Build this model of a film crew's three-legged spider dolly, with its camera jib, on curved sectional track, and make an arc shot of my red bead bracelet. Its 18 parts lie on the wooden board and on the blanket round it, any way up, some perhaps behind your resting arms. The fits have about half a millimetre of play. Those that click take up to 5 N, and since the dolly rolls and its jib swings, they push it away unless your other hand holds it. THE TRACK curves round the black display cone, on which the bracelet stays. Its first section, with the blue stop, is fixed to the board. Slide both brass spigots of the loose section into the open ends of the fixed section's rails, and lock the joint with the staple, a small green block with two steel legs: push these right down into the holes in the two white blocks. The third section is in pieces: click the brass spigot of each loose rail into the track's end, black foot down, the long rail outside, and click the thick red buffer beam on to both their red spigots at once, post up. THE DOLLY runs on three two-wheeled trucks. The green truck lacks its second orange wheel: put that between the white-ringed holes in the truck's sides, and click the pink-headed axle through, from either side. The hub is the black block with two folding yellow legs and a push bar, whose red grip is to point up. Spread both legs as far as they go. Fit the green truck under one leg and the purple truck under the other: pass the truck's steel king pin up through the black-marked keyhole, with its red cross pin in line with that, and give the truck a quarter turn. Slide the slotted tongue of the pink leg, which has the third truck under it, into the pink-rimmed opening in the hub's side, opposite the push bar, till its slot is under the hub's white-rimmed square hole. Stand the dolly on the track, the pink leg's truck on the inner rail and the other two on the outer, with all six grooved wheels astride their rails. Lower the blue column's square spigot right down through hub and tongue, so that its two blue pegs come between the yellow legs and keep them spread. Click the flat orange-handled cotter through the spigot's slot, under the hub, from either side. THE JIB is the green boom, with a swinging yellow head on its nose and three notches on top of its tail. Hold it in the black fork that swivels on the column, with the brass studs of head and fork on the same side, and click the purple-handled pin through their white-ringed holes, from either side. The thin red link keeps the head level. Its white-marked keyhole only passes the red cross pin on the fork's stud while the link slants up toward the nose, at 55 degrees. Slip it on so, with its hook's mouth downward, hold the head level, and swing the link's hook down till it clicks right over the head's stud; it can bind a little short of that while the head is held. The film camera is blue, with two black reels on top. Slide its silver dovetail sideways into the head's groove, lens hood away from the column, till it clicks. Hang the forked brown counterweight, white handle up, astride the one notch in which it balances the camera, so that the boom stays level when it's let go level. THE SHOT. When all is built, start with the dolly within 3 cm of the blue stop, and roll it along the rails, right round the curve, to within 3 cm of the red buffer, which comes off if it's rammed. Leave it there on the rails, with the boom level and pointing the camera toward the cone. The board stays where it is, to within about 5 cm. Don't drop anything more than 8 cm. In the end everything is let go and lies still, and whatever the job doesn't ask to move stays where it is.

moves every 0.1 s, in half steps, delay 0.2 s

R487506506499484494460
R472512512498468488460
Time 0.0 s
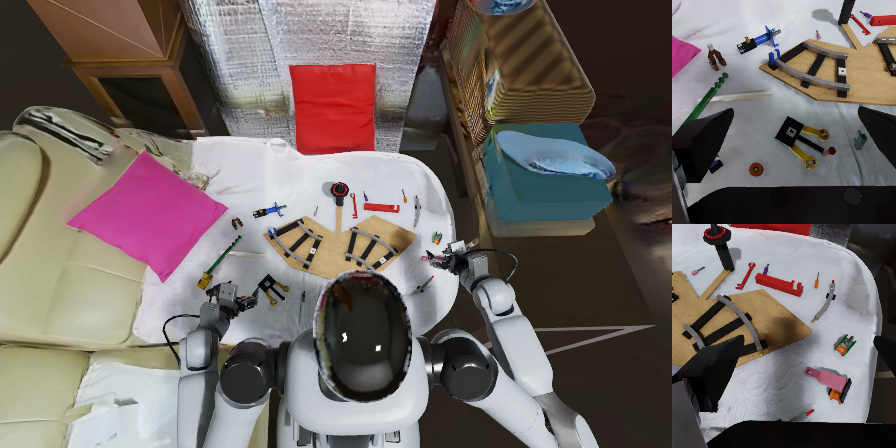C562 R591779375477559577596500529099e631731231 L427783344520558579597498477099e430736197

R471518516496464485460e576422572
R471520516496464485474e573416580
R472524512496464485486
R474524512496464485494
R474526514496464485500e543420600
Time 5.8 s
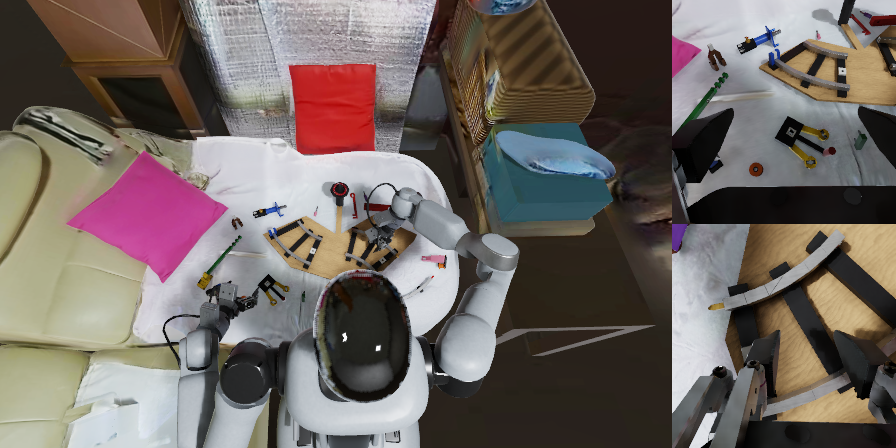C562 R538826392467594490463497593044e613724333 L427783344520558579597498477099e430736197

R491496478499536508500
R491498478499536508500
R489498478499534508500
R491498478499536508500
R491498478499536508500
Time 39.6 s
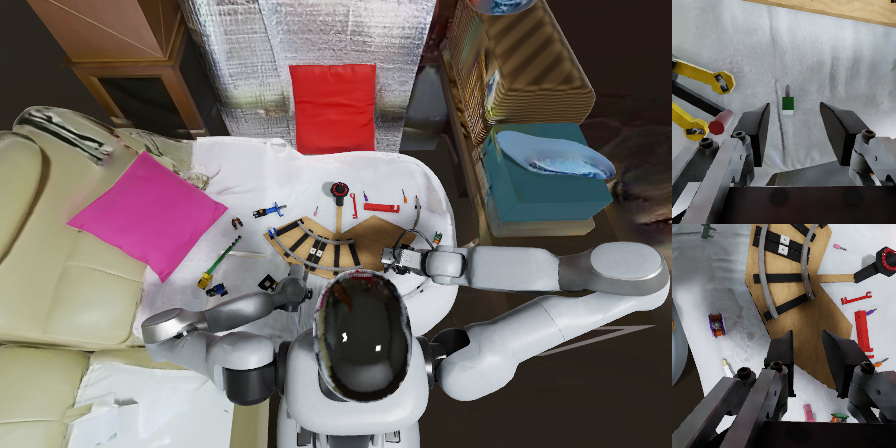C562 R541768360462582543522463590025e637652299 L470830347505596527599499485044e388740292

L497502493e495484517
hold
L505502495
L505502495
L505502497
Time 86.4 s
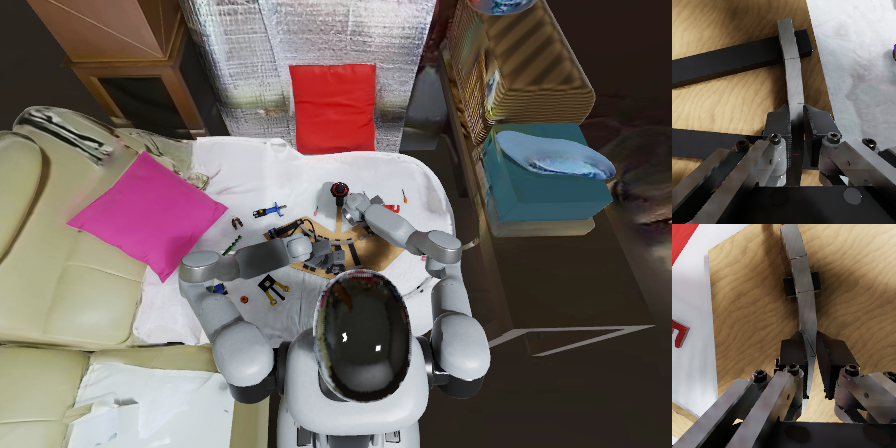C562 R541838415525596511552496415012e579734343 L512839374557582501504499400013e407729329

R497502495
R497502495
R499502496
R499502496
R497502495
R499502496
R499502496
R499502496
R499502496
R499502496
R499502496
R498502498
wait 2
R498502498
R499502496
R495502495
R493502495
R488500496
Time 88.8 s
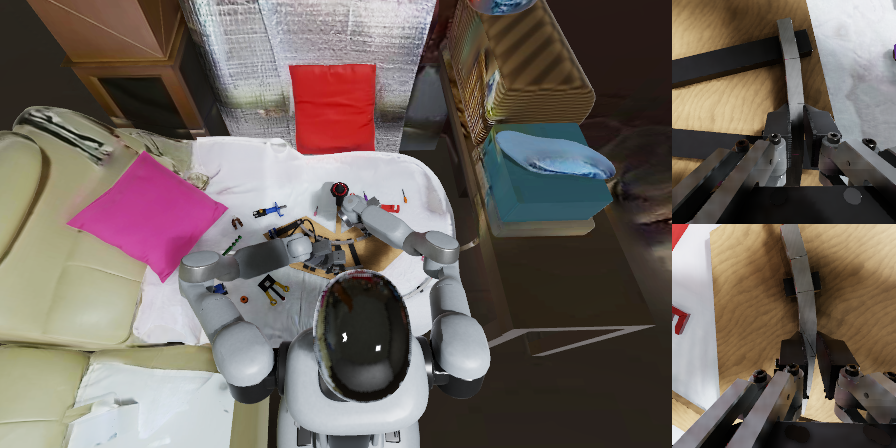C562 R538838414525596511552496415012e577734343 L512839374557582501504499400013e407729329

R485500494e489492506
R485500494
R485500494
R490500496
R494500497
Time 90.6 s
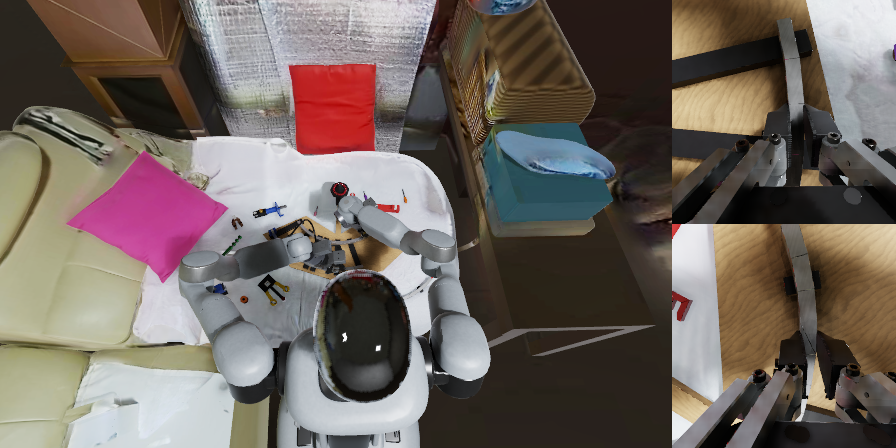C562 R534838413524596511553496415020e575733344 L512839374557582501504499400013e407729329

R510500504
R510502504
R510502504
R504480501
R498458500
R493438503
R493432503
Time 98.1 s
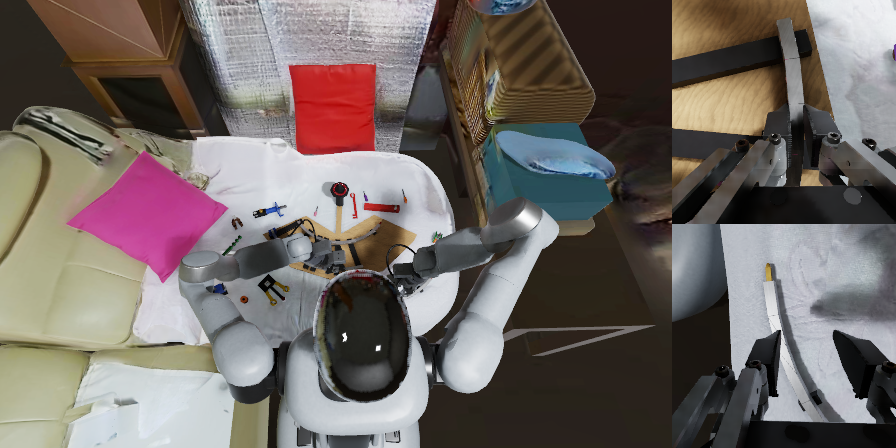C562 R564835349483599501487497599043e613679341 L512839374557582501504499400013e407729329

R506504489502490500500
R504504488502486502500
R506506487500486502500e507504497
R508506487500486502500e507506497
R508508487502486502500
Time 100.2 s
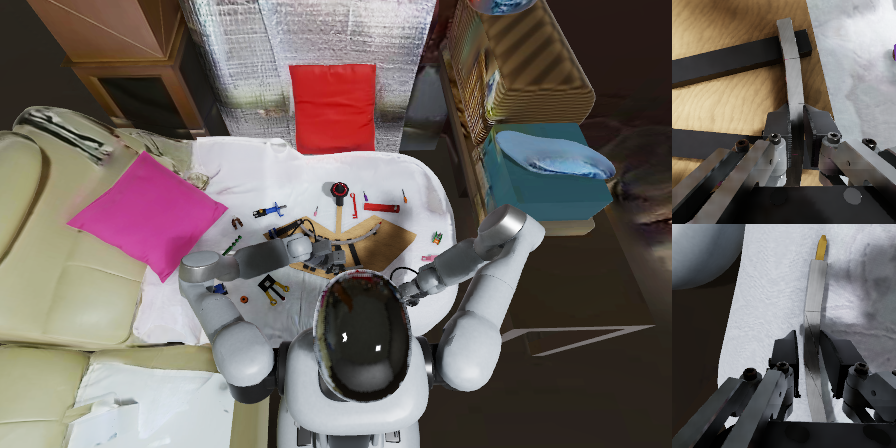C562 R565849344481598504469490595020e612690342 L512839374557582501504499400013e407729329

R499510504
R499504504502500500480
R501502504502500500480
R500500502500500500488
R500500502500500500489
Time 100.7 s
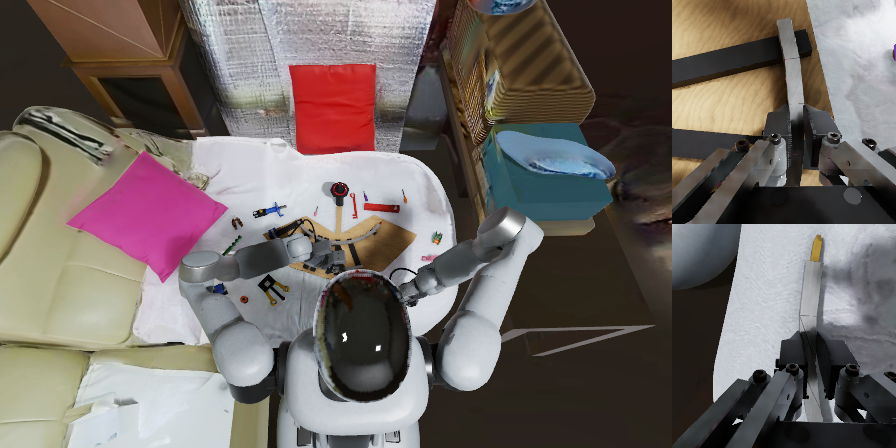C562 R565850344480598504469490595012e613690342 L512839374557582501504499400013e407729329

R502500502500500500489
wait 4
R502478502
R502456502
R498442500
R497442495
R499466496
R498488498e511494492
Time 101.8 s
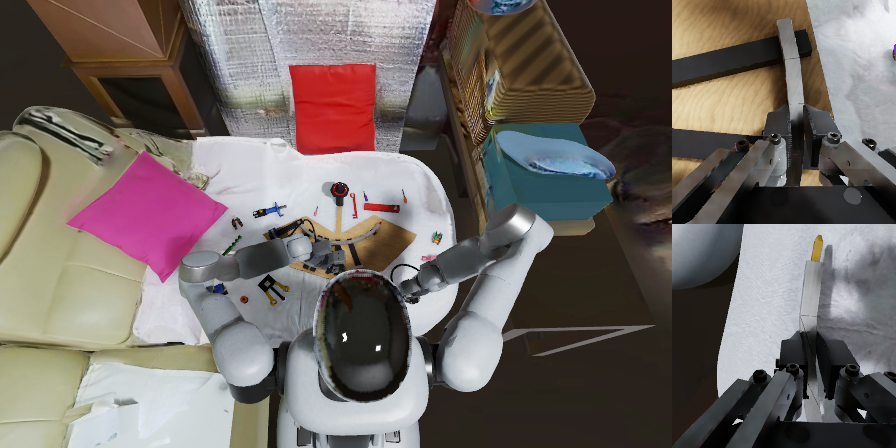C562 R565840345480598505470489595012e615685340 L512839374557582501504499400013e407729329

R501498496e509502493
R496498497
R496498497
hold
hold
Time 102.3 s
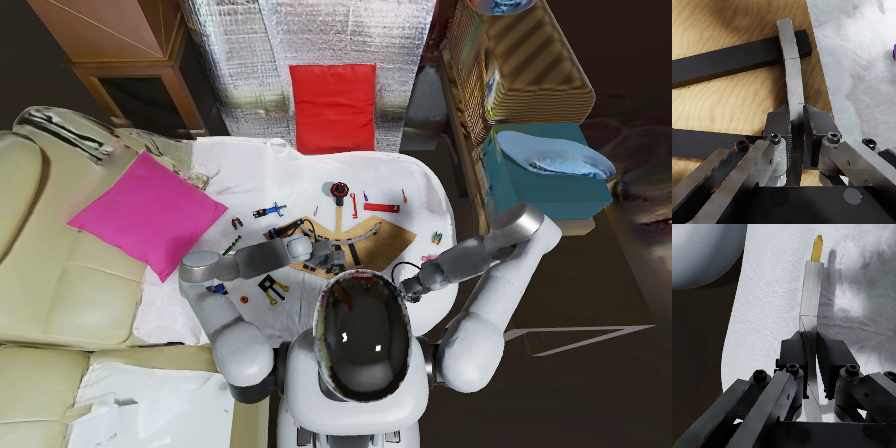C562 R565839345480598504469490595012e616682339 L512839374557582501504499400013e407729329

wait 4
R488488524496498499490 L498500502
R478476551494496501490
R475472571497496504490 L497500504
R479478572495496503490
R477484569493494503490
R477484573495494503490e484504512
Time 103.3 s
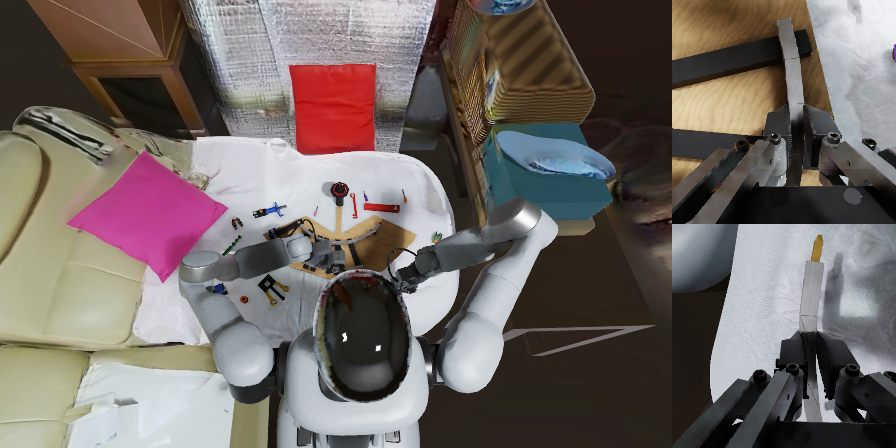C562 R561835353479598497467496594012e612680341 L512839374557582501504498400013e407729329

R477488571495496503490e484514512
R475494573493496503490
R475496569493496503490
R479500568495496503490
R483506558496496501490
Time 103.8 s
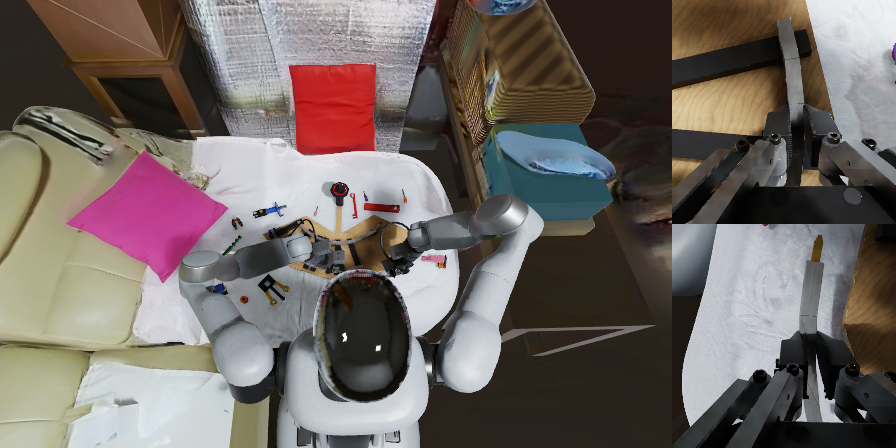C562 R554832370476596488461502592012e605683346 L512839374557582501504498400013e407729329

R484508552496498501490
R485506544e484530510
R493504533500500500490e493522503
R493508521500498502490
R493512517
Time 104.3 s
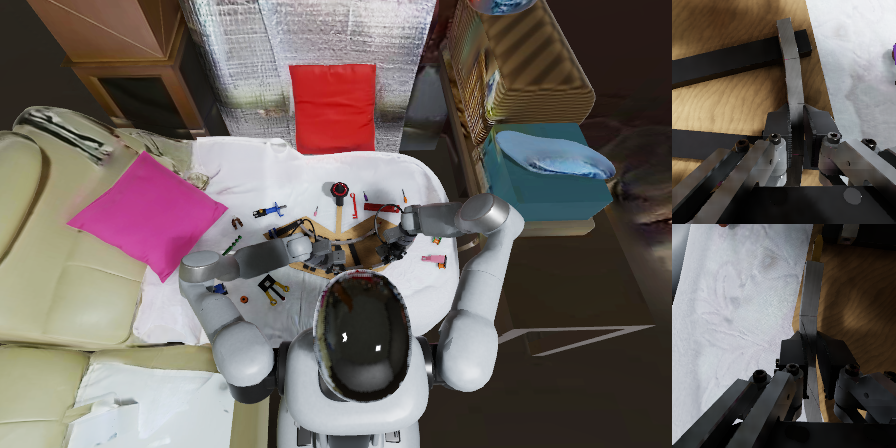C562 R550833379475596485460504591012e600687349 L512839374557582501504498400013e407729329

R496514514
R496512512498500500490
R496510512
R494510511
R496510512
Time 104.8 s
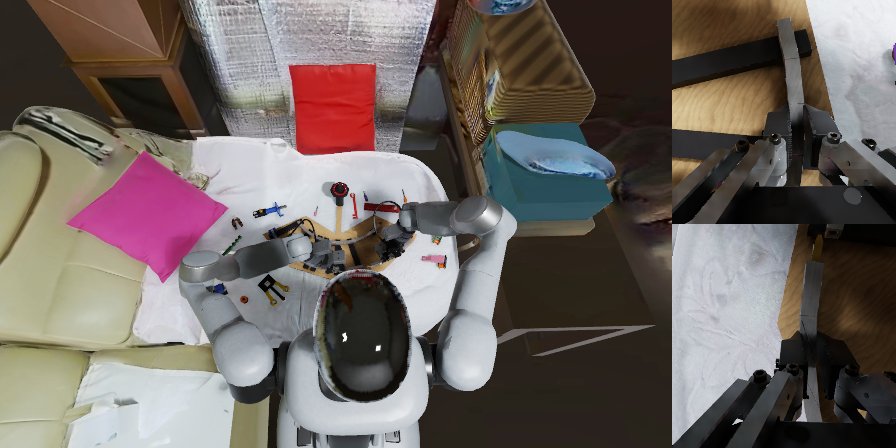C562 R549836382475595483458505591012e597691350 L512839374557582501504498400013e407729329

R495508507498500502490
R497504506
R499502506
hold
hold
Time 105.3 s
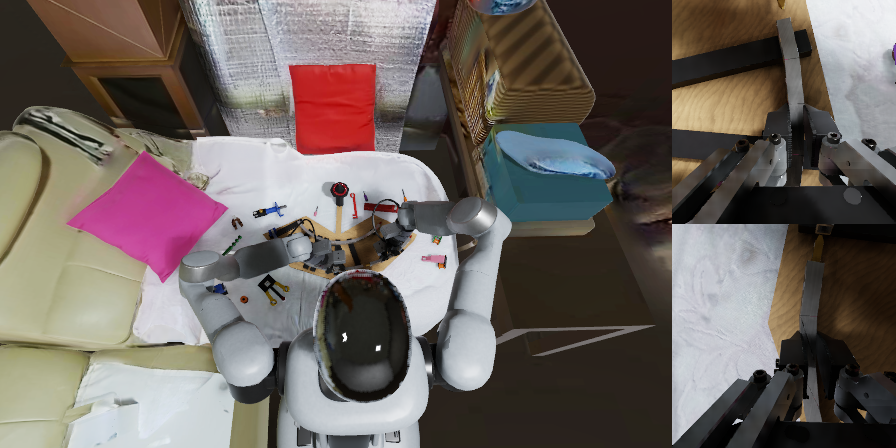C562 R549837383475595482458506591012e595694351 L512839374557582501504498400013e407729329

hold
R495506503501498494490
R493510505502496486490
R490506500502496490490
R492502497
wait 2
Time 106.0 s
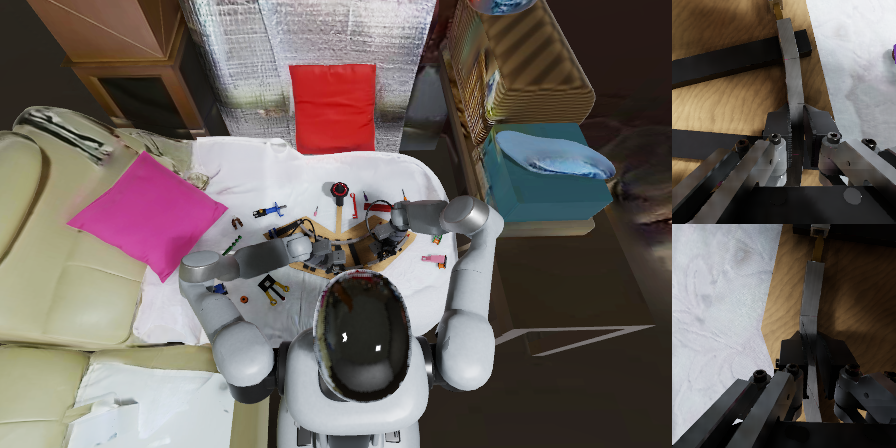C562 R547838383480597483457507590012e592694352 L512839374557582501504498400013e407729329

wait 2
R500498500
R498498500
R494498499
R492498499
R488498498
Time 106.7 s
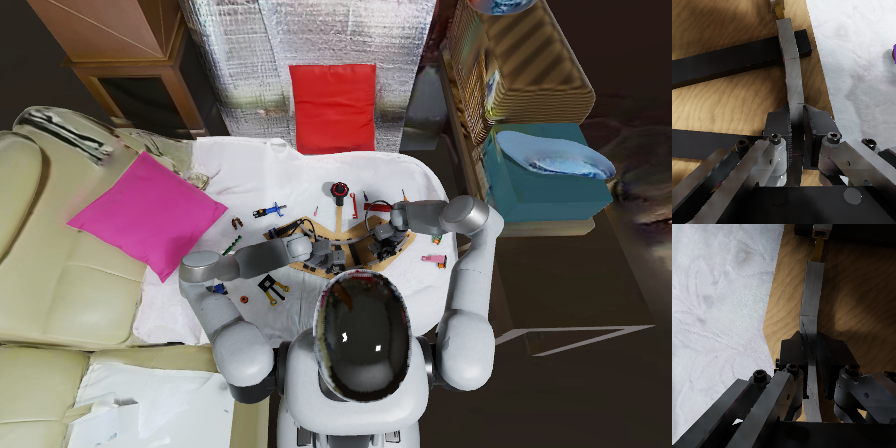C562 R547838383481597483457508590012e591693352 L512839374557582501504498400013e407729329

R486500498
R484500496
R483500495
R481500493
R479500493e504508499
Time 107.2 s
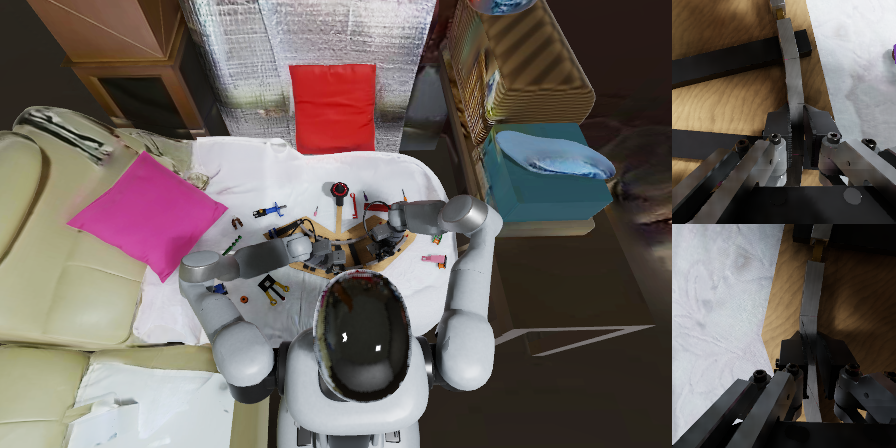C562 R545838383482597483457508590012e591693352 L512839374557582501504498400013e407729329

R481500495e507508497
R481500493
R486498496
R488500496
R490500496
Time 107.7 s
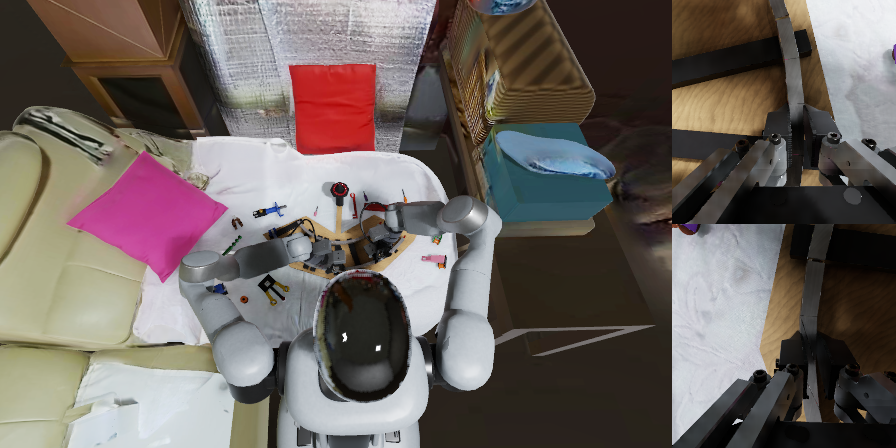C562 R542838382482597483457508590012e591694352 L512839374557582501504498400013e407729329

R490500496
R492500497
R492500497
R492498497
R492498497
R492500497
R492500497
R492500497
R492500497
R492500497
R496500499
hold
R496500499500500502514
R496500499500500502514
R498500500500500500512
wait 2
R504500501
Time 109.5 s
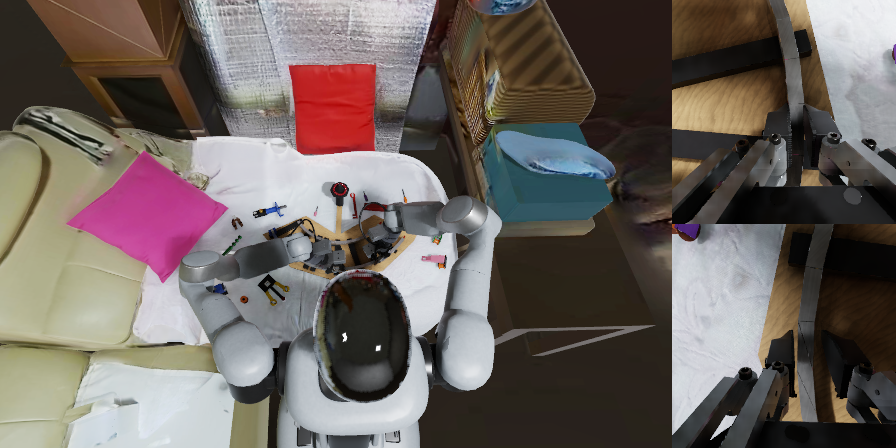C562 R541838382481597483457507590024e591693352 L512839374557582501504498400013e407729329

R504500501
R507478505
R511456508
R516440513
R515436508e534460487
R510460504e526478490
R502486502
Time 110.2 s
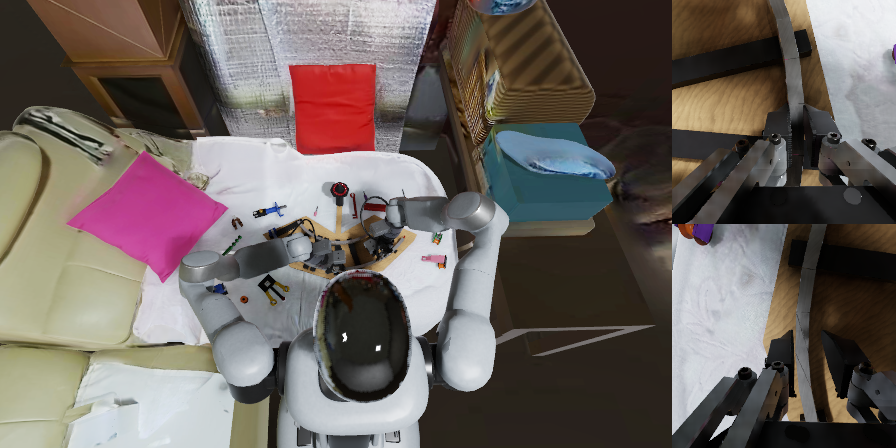C562 R543828383481597483457507590024e593688351 L512839374557582501504498400013e407729329

hold
R504500499
hold
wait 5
R508496515503516505523
R513490532507532507523
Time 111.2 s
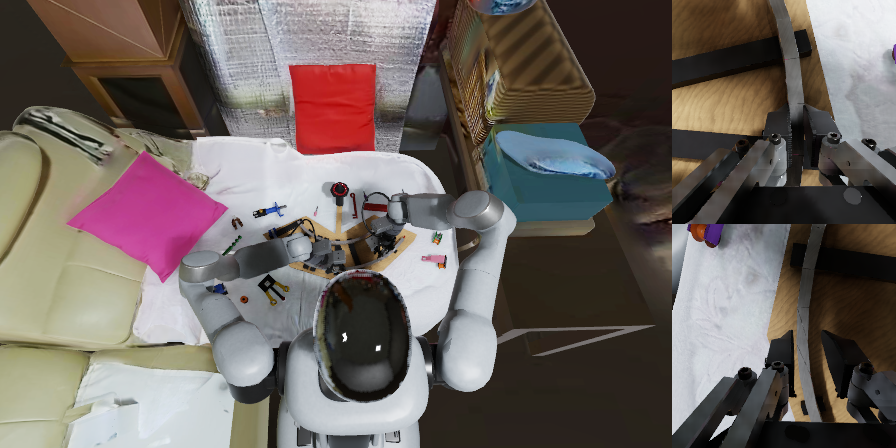C562 R543826384480597484459507591027e599686349 L512839374557582501504498400013e407729329

R518488539509538509516
R512486538509538509500
R512488538507538509500
R510488538506536511500
R512492538509538509500e549520471
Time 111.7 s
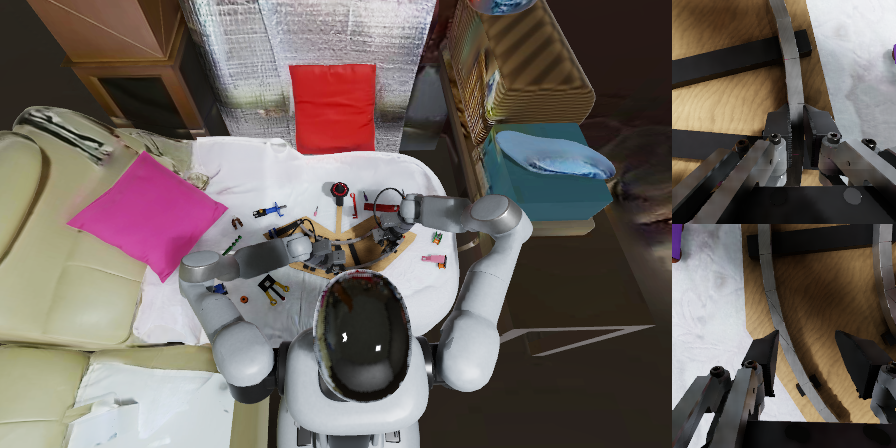C562 R547823393471596497488499599046e607687345 L512839374557582501504498400013e407729329

R515498535509538509500e547524469
R509498532506536511500
R511500534507536509500
R512500538507538509500
R513500534506538511500
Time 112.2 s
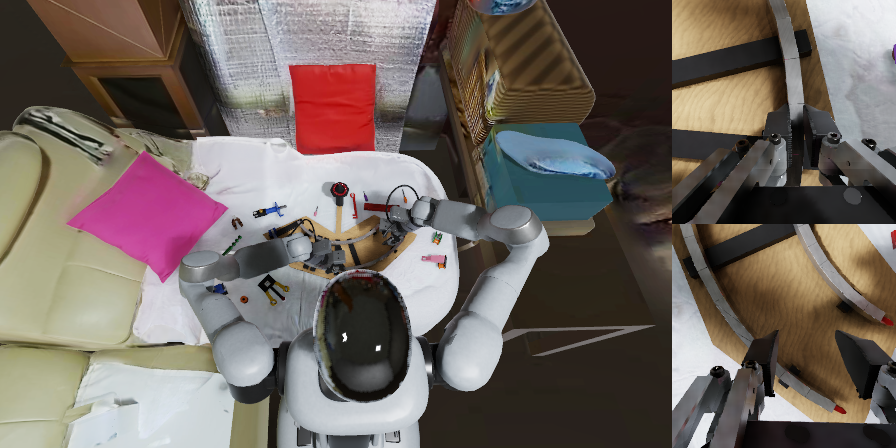C562 R551822403465592516522492597046e617691339 L512839374557582501504498400013e407729329

R515500537509538509500e531532472
R515502535507538509500e526534474
R509502534506538511500
R513502536507536509500
R515506535507536509500
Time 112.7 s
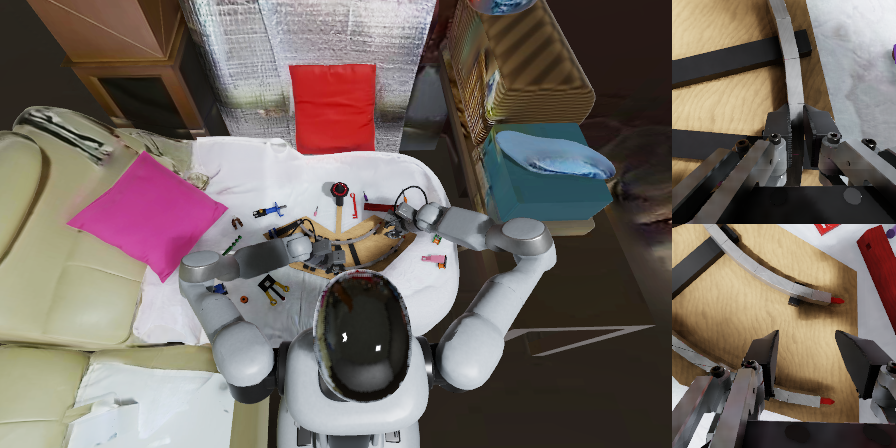C562 R555822414466588534555489583046e623698333 L512839374557582501504498400013e407729329

R515506537509538509500
R515508535509538509500
R513508534507536509500
R513508536507536509500e500544488
R516506541509538509500e498546490
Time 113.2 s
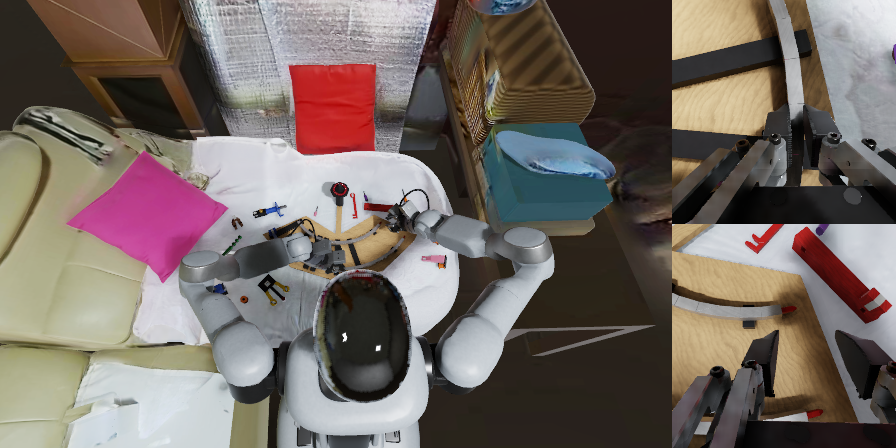C562 R559823423474582550580490559046e624705331 L512839374557582501504498400013e407729329

R517508537506538511500
R516510539507538509500
R516512541509538509500
R515516537507538509500
R519518533505536507500
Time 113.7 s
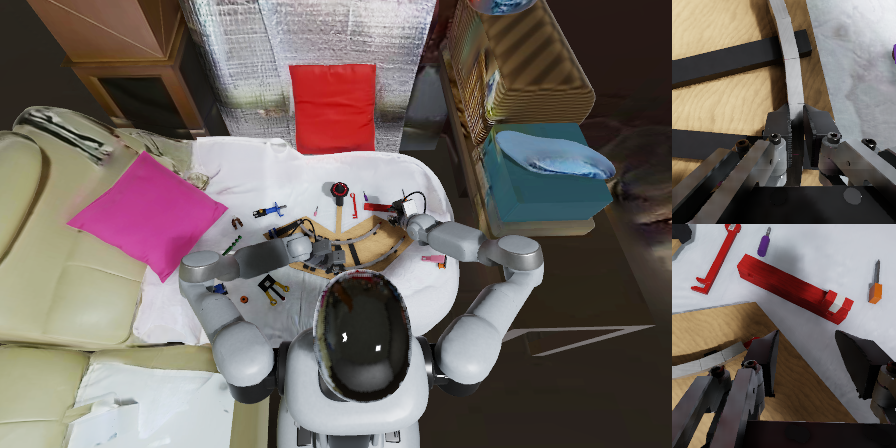C562 R563825434486576563596494528046e622715330 L512839374557582501504498400013e407729329

R514514530507530507500e478542501
R512514524505524507500e482538497
R508512511501514504500
R506506513502510502500
R508504513504512503500
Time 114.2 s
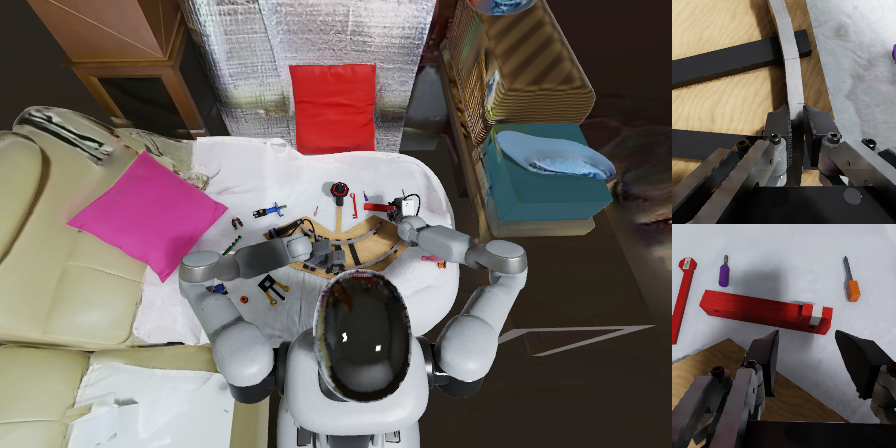C562 R566828440497573568600499505046e617723331 L512839374557582501504498400013e407729329

R508508513502514502500
R508510511502514502500
R506506513504514503500
R508508511502512502500
R505506507500508502500
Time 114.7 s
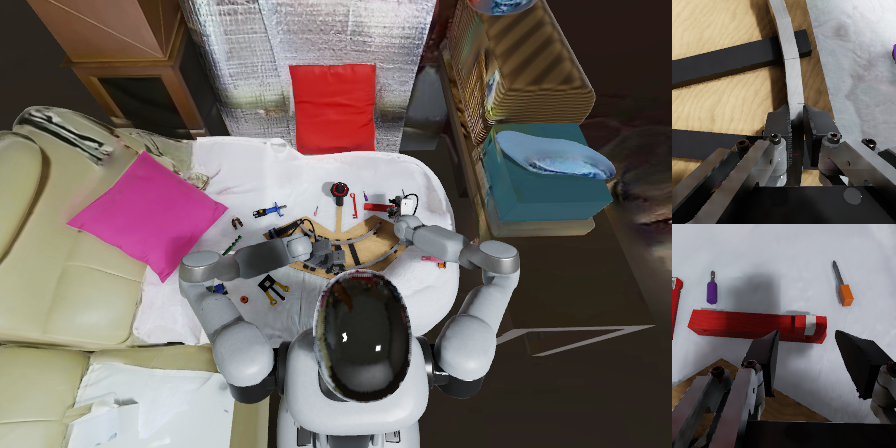C562 R568829444503571570600502494046e614726332 L512839374557582501504498400013e407729329

R506502503
hold
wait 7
R501516508
R502530514
R504532513
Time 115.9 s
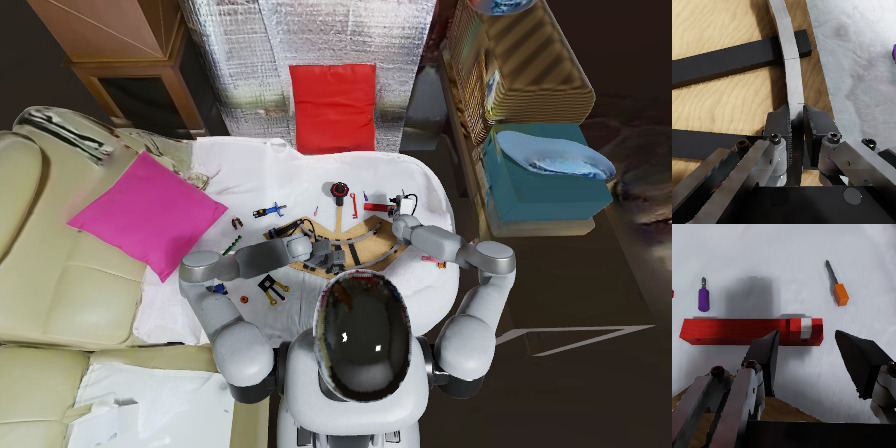C562 R568832445505571570599503490046e611728332 L512839374557582501504498400013e407729329

R509522509
R506518511
R502516510
R502514510
R505512509
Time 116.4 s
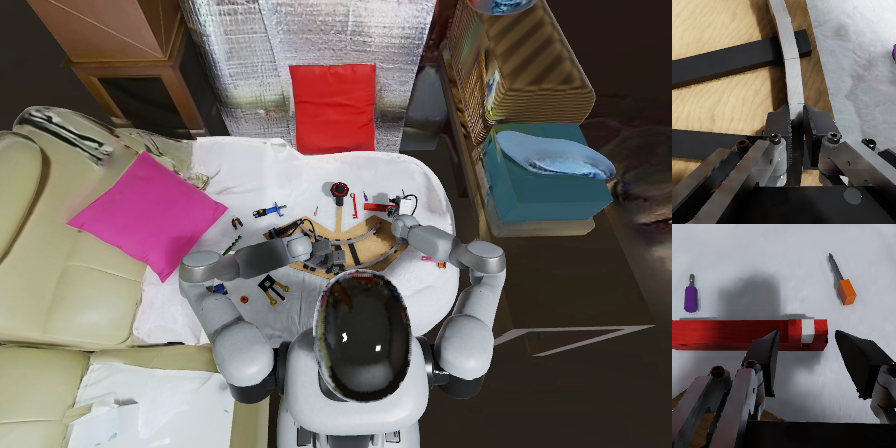C562 R569837448505571570599503490046e606731334 L512839374557582501504498400013e407729329

R503512509498498500500
R501514508
R503510507
R502508500498500498460
R500504498498500498460
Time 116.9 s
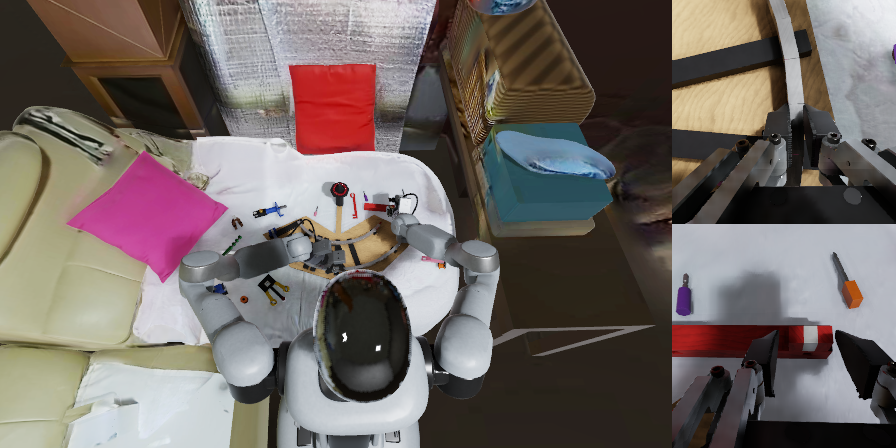C562 R569839451505572570599503490046e604732335 L512839374557582501504498400013e407729329

R498502498500500500464
R500502498500500500469
R498502498500500500469
R498502498500498500469
hold
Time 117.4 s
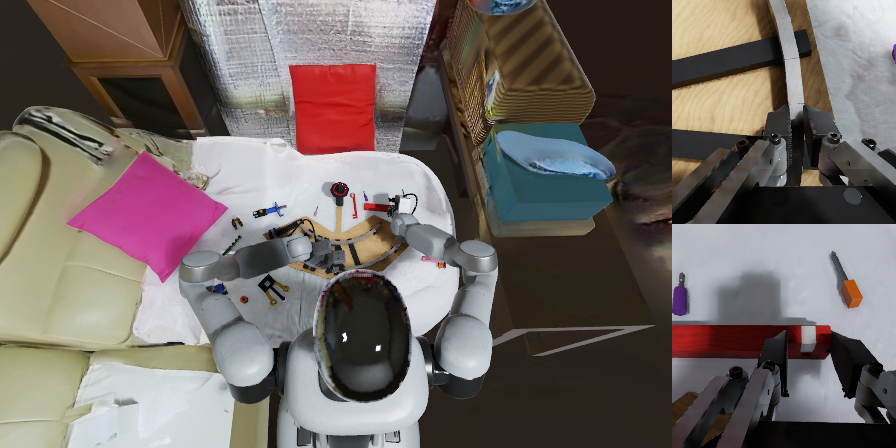C562 R570840451505572570599502490032e604732335 L512839374557582501504498400013e407729329

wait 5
R500478498
R500456500
R499438506
R493434507
R493458505
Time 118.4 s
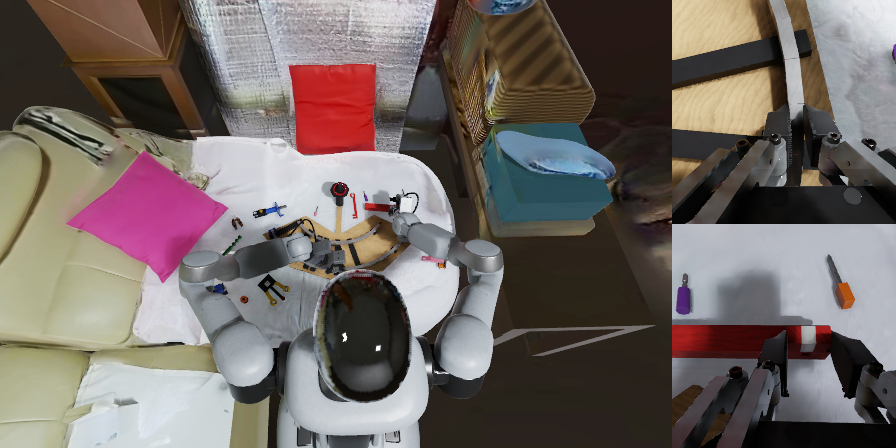C562 R570834450505572569600502491032e607730334 L512839374557582501504498400013e407729329

R493482505
R497496504
R501496504
R500496502
R500496502
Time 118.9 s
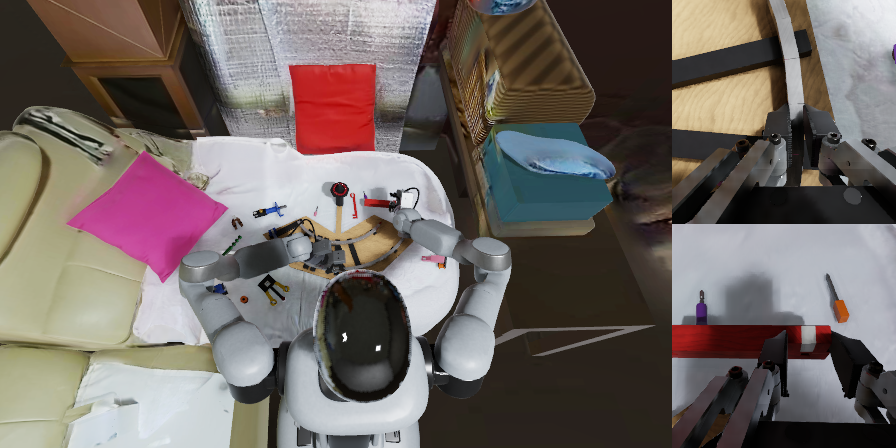C562 R569829450505572569600502491032e610726334 L512839374557582501504498400013e407729329

R499496504
R501496504
R501496504
R501496504
R501496504
R502496502
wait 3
R508488475500514500490
R516478448500526498490
R502482450500518500490
R496490445500518502490
R510488437500526500490
R504494448498518500490
R500498449500518500490e507522481
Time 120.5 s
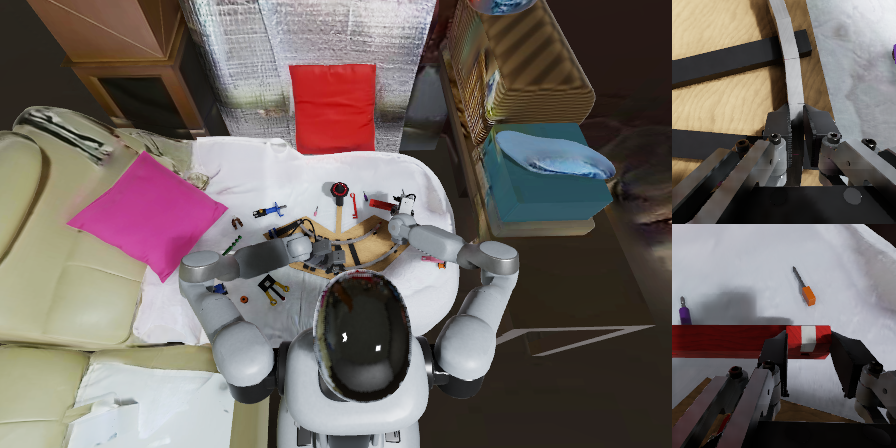C562 R575824437522571566595500468032e614727331 L512839374557582501504498400013e407729329

R513496441502526498490e506528477
R504504448500518502490
R500506458500514502490
R512504461500518500490
R506510458498516498490
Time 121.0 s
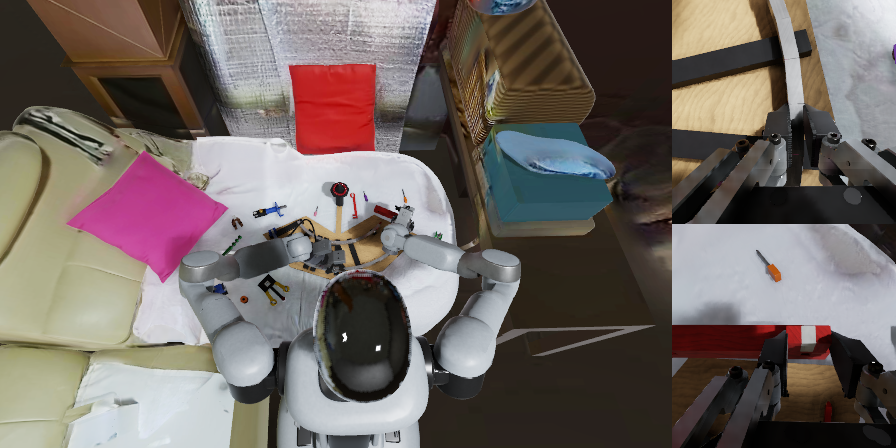C562 R578823426534571562588500452032e615731327 L512839374557582501504498400013e407729329

R501508468500512500490
R497504483
R500510488500504500490
R504512490
R502516490500504500490
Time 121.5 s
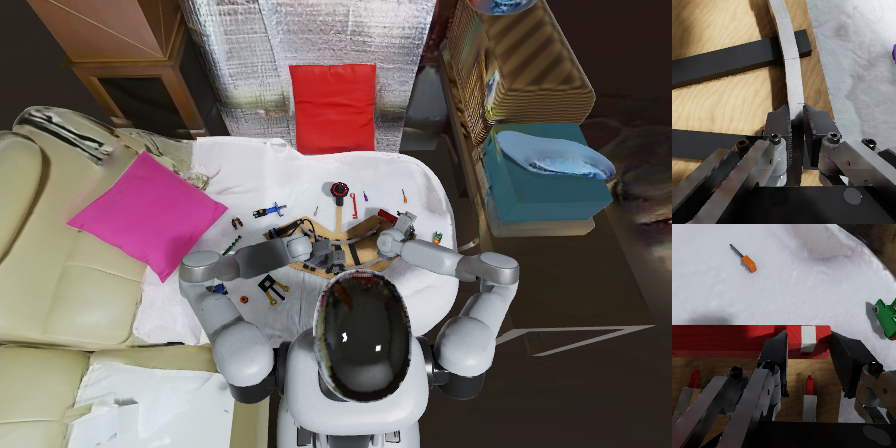C562 R579825419540571558583500444032e615733326 L512839374557582501504498400013e407729329

R504516490
R504514490500504498490
R504514490
R501512492500502498490
R503510494
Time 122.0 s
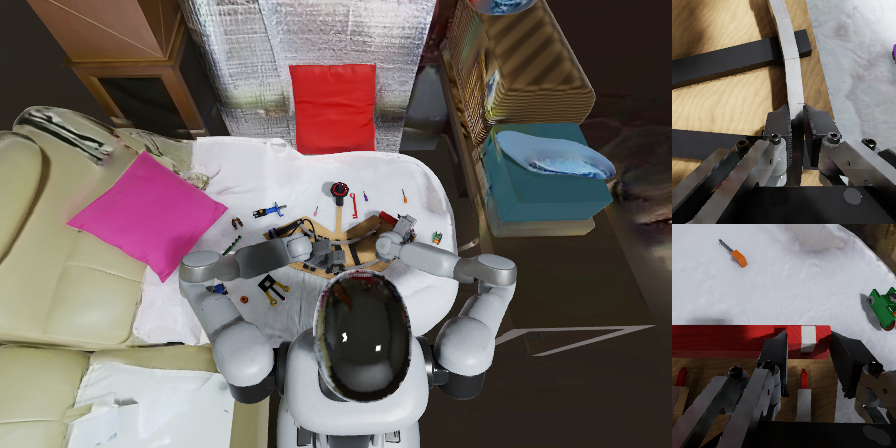C562 R579828417542571557581500441032e614734326 L512839374557582501504498400013e407729329

R500504498
hold
hold
R500508500
R498514500
R498516498
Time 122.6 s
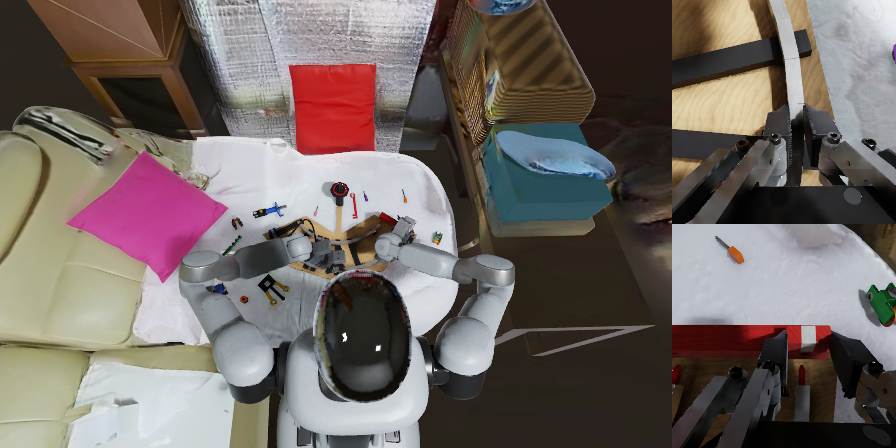C562 R580829416543571557580499440032e613736326 L512839374557582501504498400013e407729329

R498516498
R500516500
R498514500
R500508500
hold
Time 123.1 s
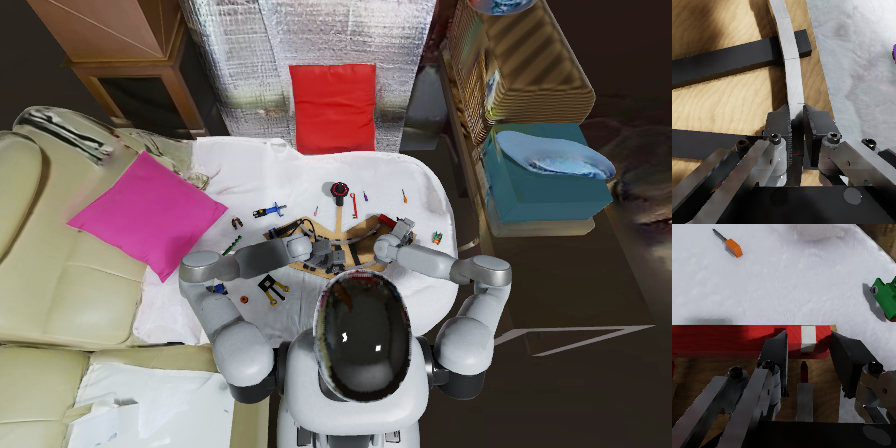C562 R579833416543571556580499440032e612737326 L512839374557582501504498400013e407729329

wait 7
R498502500498500502490
R496500497
R497498495
R497498495
hold
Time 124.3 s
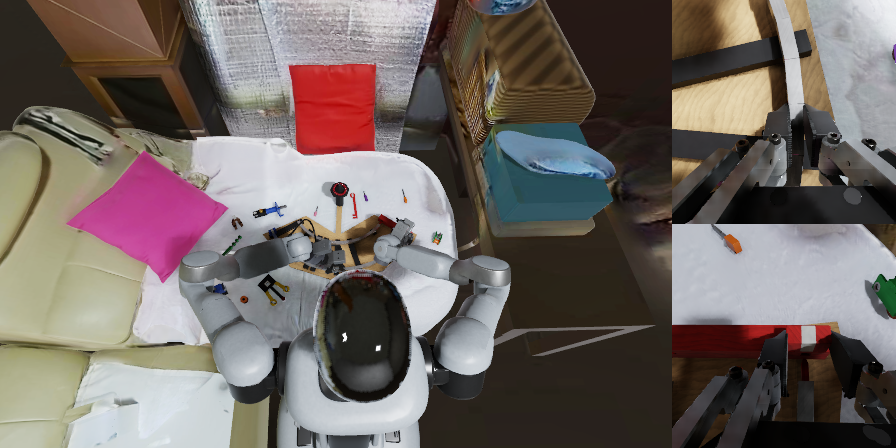C562 R579833416542571556581499441032e611737326 L512839374557582501504498400013e407729329

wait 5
R498500500
R496500497
R497500495
R495500495
R493502491
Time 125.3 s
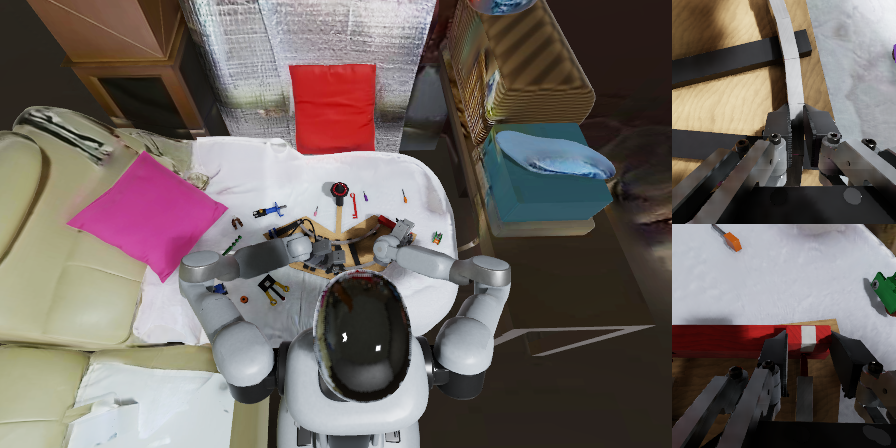C562 R578833415542571556580499440032e612737326 L512839374557582501504498400013e407729329

R493502491
R492502489
R492500489
R490500488
R491500491
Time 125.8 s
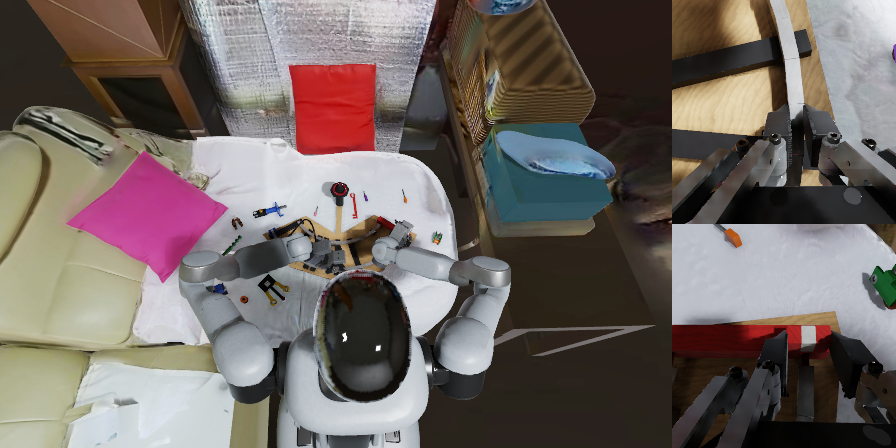C562 R577833413542571556580499440032e612737325 L512839374557582501504498400013e407729329

R490502488
R486502488
R487504490
R492502497
R492502499
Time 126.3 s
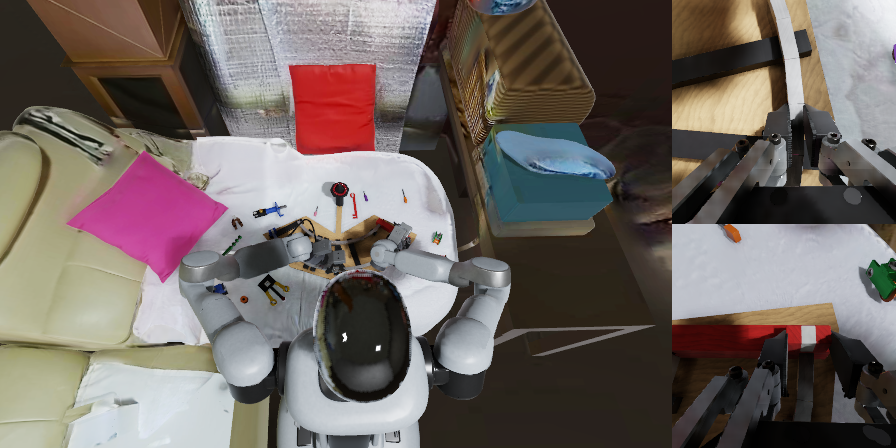C562 R576833411543571556580499440032e612738325 L512839374557582501504498400013e407729329

R492502499
R492502497
R492502497
R492502499
R492502499
R492502497
R492502497
R492502499
R492502499
R492502499
R492502499
R492502499
R492502499
R492502499
R492502497500496500490
R492502497
R492502497
R492502497500496502490
R492502497
